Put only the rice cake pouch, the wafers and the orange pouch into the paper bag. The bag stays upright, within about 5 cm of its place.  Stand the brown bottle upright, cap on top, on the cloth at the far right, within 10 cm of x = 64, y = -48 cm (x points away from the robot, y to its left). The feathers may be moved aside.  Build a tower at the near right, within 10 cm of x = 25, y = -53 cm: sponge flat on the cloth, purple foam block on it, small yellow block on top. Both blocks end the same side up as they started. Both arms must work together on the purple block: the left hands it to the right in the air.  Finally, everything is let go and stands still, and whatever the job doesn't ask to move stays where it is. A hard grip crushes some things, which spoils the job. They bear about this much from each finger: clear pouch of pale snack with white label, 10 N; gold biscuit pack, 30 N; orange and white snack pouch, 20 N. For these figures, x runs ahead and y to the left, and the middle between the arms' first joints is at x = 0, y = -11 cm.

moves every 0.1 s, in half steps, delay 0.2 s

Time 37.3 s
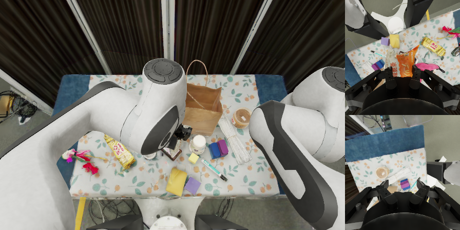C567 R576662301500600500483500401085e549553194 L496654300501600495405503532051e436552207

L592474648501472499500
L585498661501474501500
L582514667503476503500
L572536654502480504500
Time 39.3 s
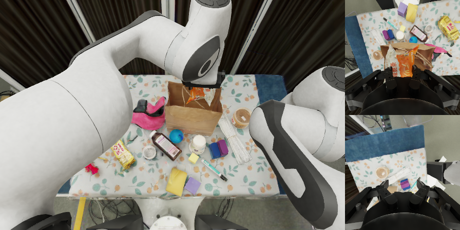C567 R577662301500600499483500401085e549553195 L521647338505600501401505510051e447563242

L496496493
L494496495
L494496495
L494496495
L494498495
L496500496
L496502496
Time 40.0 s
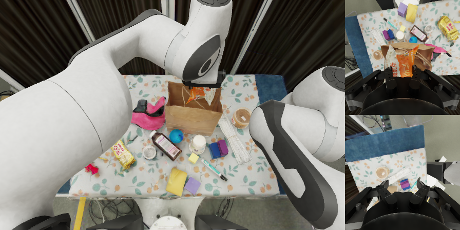C567 R577662301500600499483500401085e549553195 L521646338505600501401505510051e447563242

L497504497
hold
hold
hold
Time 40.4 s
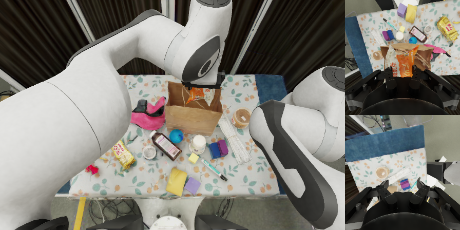C567 R577662301500600499483500401085e549553195 L521646337505600501401504510051e447562241

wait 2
L507518501497500497500
L511538500493500499500
L511566497487500499500
L514588499483500498500
L516604504483500498500
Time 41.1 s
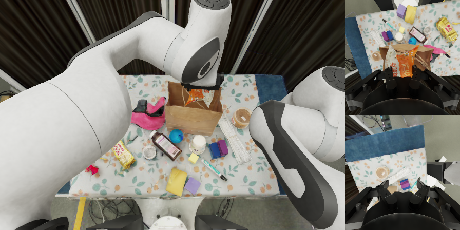C567 R577662301500600499483500401085e549553195 L520648336504600500401504510051e447562242

L519612509484500496500
L522612512491500495500
L522610512497500494500
L520606511504502493500
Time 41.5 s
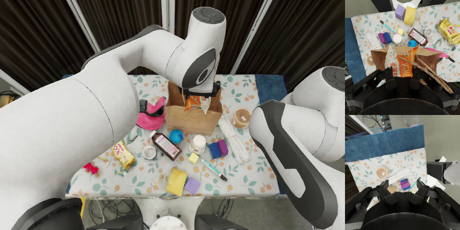C567 R577662301500600499483500401085e549553195 L519661335502600493400503509051e448565246

L517604508510502495500
L514600505511502497500
L512598505510502498500
L512592505507500498500
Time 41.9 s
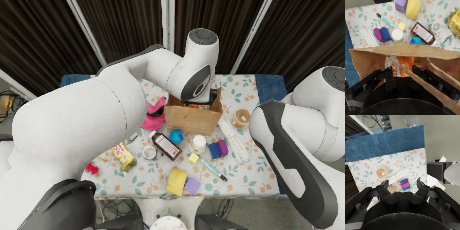C567 R577662301500600499483500401085e549553195 L520676336505600495401505509051e449568251

L512586508
L513562509
L515542511
L515524514
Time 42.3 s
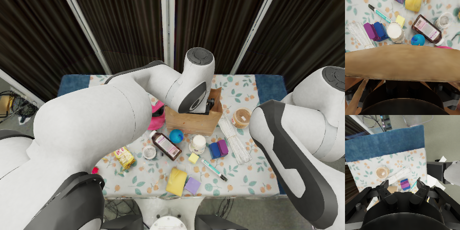C567 R577662301500600499483500401085e549553195 L520688335505600499401505511051e451570252

L515514514
L515512514503498500515
L515512514503498500515
L515512511501498499515
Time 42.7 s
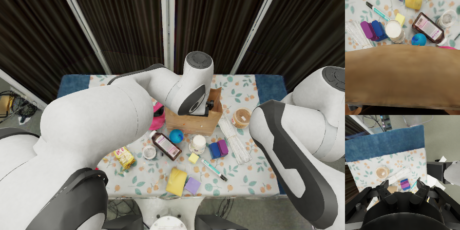C567 R577662301500600499483500401085e549553195 L520690335505600499401505511051e451571254

L513512509
L507510510
L503506508
L502502504
